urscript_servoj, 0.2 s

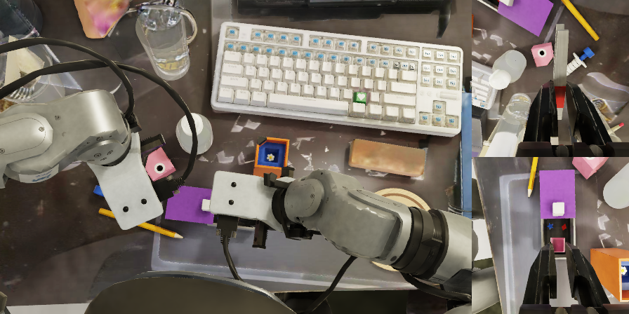R joints -53 -39 56 -34 36 70 25, 188 1 58, 0 49 -87, 100 0 0, 13. L joints -100 82 -100 -32 3 1 -68, 224 150 118, 7 2 -100, -52 86 -2, 12. Camera 100 0 729, 23 3 -97, 14 -99 0
servoj([-0.9229, -0.6834, 0.9695, -0.5849, 0.6262, 1.2242, 0.4368]) # right
rq_move(215) # right
servoj([-1.7529, 1.4256, -1.7434, -0.5565, 0.0598, 0.0207, -1.1796]) # left
rq_move(217) # left

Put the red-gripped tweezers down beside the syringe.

servoj([-0.9555, -0.6324, 1.0333, -0.5453, 0.5935, 1.2142, 0.4380]) # right
rq_move(255) # right
servoj([-1.7038, 1.5143, -1.7896, -0.5232, 0.1435, -0.1056, -1.1086]) # left
rq_move(255) # left
